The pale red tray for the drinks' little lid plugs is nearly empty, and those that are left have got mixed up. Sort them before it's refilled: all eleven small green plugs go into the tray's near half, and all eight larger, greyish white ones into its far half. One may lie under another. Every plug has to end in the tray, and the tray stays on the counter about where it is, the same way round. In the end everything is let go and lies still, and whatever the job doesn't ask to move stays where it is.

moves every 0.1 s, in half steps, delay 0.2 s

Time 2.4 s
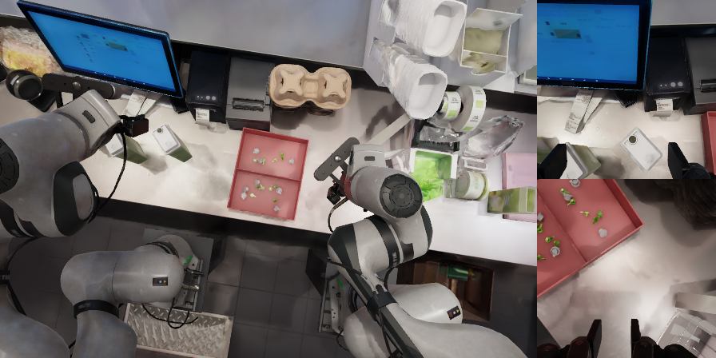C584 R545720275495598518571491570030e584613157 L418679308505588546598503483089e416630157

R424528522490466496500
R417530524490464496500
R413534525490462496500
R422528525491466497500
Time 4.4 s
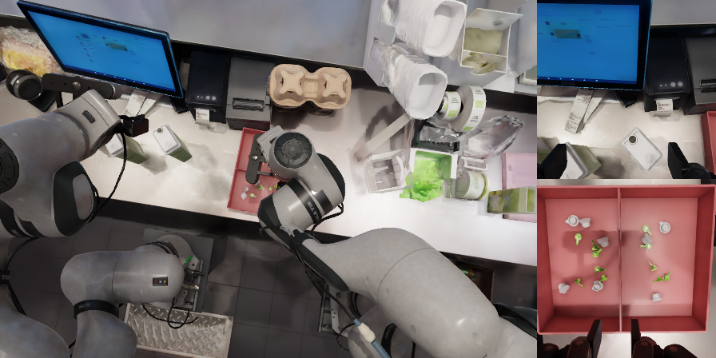C584 R509736281501600501521499598030e565603199 L418679308505588546598503483089e416630157

R489494500
R492492500
R492492500
R493492499
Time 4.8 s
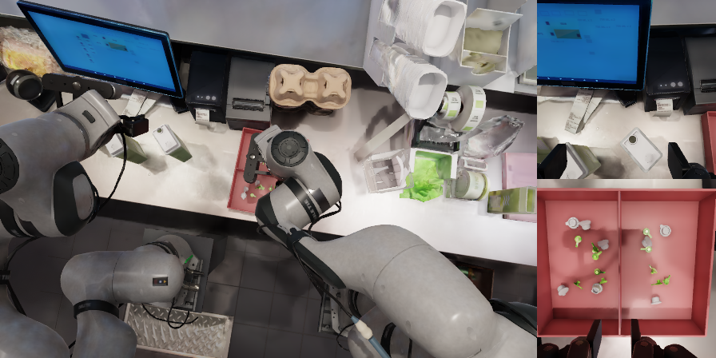C584 R508736282501600501521499598030e564603200 L418679308505588546598503483089e416630157

R496496499
hold
hold
hold
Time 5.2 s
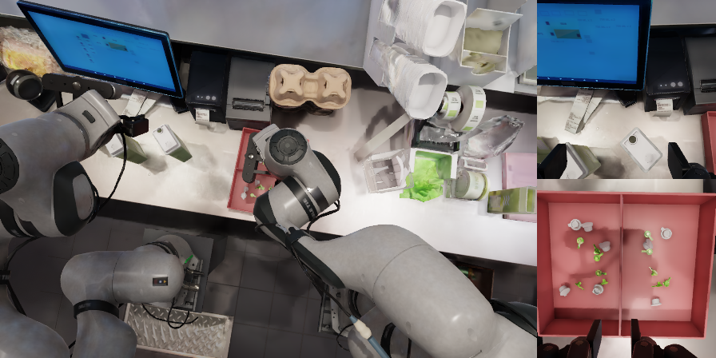C584 R508735282501600500519500598030e564603200 L418679308505588546598503483089e416630157

hold
R498514514500486500492
R494528530500470500492
R490542543501460501495
R487552554501454501500
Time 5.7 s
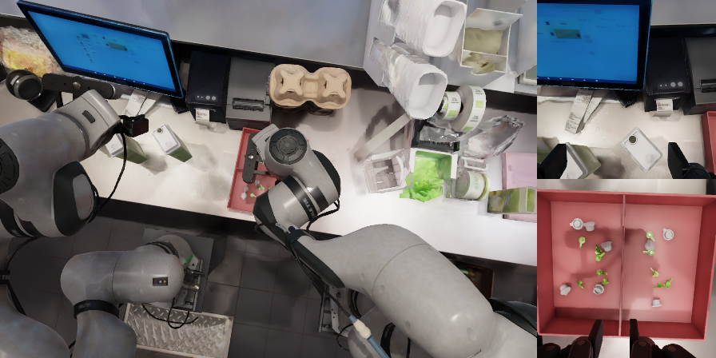C584 R507736282501600499515500599025e563603201 L418679308505588546598503483089e416630157

R488560557501454501500
R488562560501452501500
R488564557503452503500
R489564556503452503500
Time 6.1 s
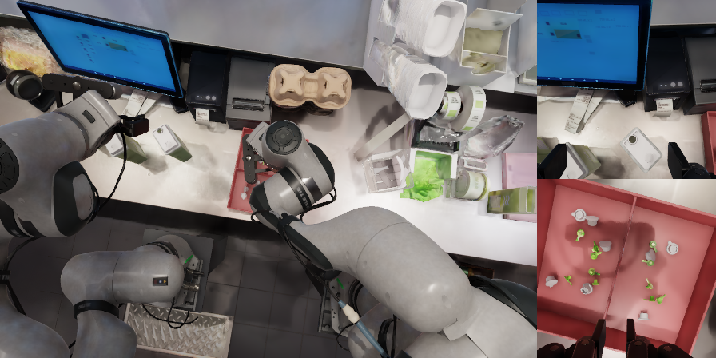C584 R506742287501600498492502600023e559605208 L418679308505588546598503483089e416630157

R493546543503466503500
R497544538503470503500
R497538535504470504500
R498538531504470504500
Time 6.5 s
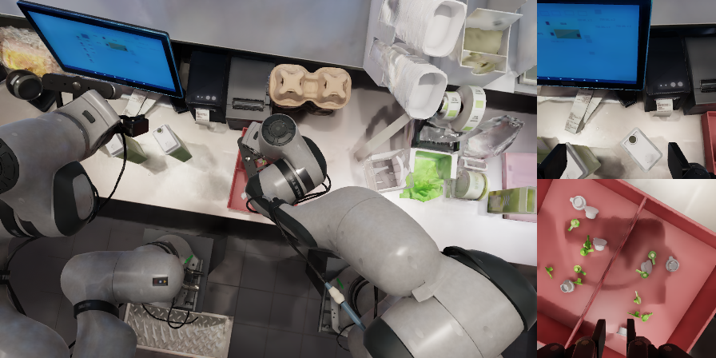C584 R505750292502600498470503595023e553608217 L418679308505588546598503483089e416630157

R499528527506480503500
R499526521506484503500
R496522519506484503500
R498522517504484504500
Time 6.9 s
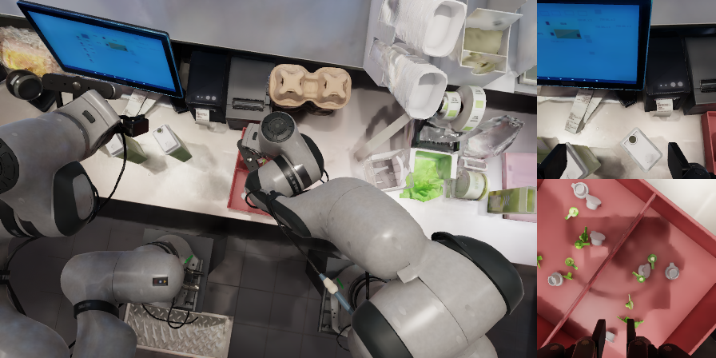C584 R504755294501600498457503590023e550610221 L418679308505588546598503483089e416630157

R500522517504484504500
R500522517504486504500
R500522517506486503500
R499518516504488501500
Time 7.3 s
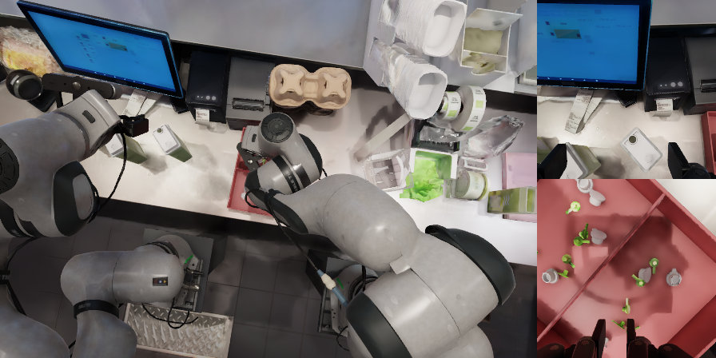C584 R504759295501600498449503586023e548612223 L418679308505588546598503483089e416630157

R499512513504492501500
R500506514506496503500
R502504513506498503500
R502502513506498503500
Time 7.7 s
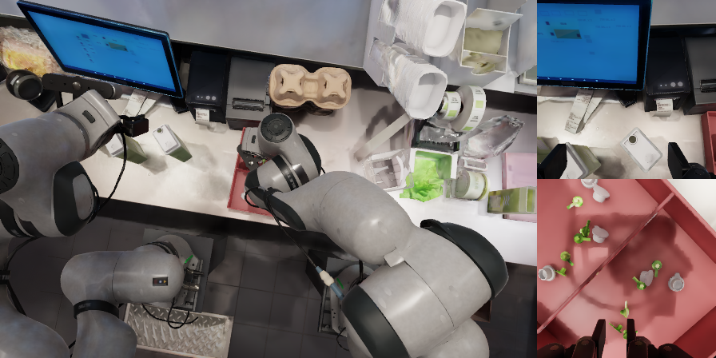C584 R504761295502600498446503584023e548612225 L418679308505588546598503483089e416630157

R502502513
R505502510
R504502504
R504502501
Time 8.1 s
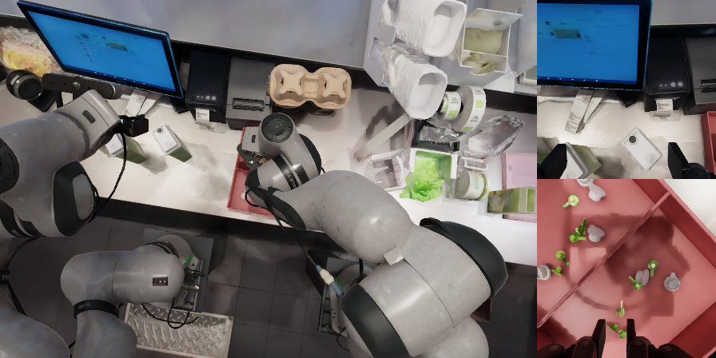C584 R504761296500600499445501584023e548613225 L418679308505588546598503483089e416630157

R503500497
R504500496
R504500496
R503498497
